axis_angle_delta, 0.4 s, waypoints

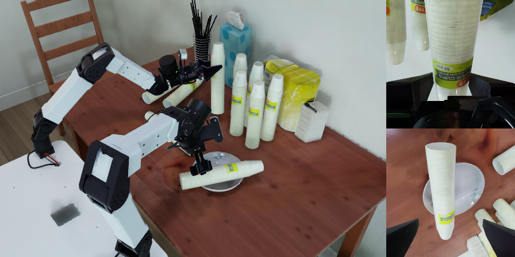R 303 -209 183, 45 14 -88, 39 86 34, 80. L 627 83 238, 85 -46 24, 51 83 -22, 49. Camera -237 -854 988, 48 60 -64, 78 -62 0

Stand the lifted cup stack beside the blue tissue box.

right position: -0.1 -0.2 0.2; rotation: -0.08 -0.02 -1.00 0.8; gripper: 8.0
left position: 2.7 3.1 -2.0; rotation: 0.34 -0.18 0.92 22.0; gripper: 2.8
